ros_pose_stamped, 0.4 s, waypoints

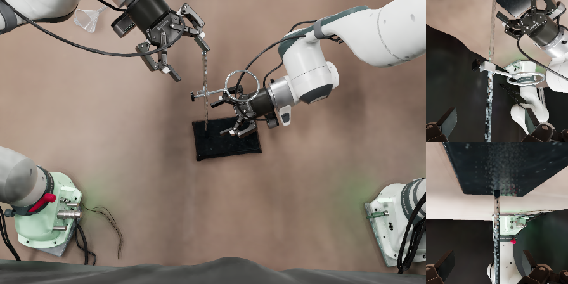R 219 34 120, -32 92 -24, -95 -33 0, 88. L 226 82 402, -53 -64 -56, 78 -63 -2, 88. Camera -152 21 1023, 32 2 -95, 4 -100 -1
right_pose: {position: {x: 0.2192, y: 0.0341, z: 0.1197}, orientation: {x: -0.642, y: 0.459, z: 0.502, w: 0.356}}
right_gripper: {position: 0.0877}
left_pose: {position: {x: 0.2264, y: 0.0822, z: 0.4019}, orientation: {x: 0.794, y: 0.386, z: -0.429, w: 0.195}}
left_gripper: {position: 0.0884}

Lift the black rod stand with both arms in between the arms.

right_pose: {position: {x: 0.2213, y: -0.0038, z: 0.1413}, orientation: {x: -0.651, y: 0.443, z: 0.511, w: 0.346}}
right_gripper: {position: 0.0882}
left_pose: {position: {x: 0.2390, y: 0.1071, z: 0.4285}, orientation: {x: 0.799, y: 0.387, z: -0.419, w: 0.190}}
